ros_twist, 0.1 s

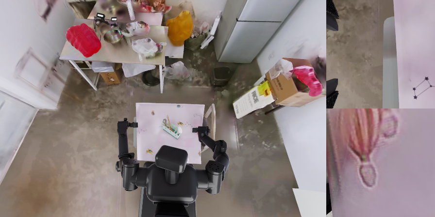R 447 -430 397, 16 -42 -90, 98 -6 20, 51. L 453 465 528, 24 20 -95, -96 -6 -26, 82. Camera 30 36 1889, 43 3 -90, 4 -100 -1

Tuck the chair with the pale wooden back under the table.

right_twist: {linear: {x: -0.007, y: -0.025, z: 0.127}, angular: {x: -0.27, y: 0.00, z: 0.00}}
right_gripper: {position: 0.051}
left_twist: {linear: {x: 0.000, y: 0.000, z: 0.000}, angular: {x: 0.00, y: 0.00, z: 0.00}}
left_gripper: {position: 0.082}
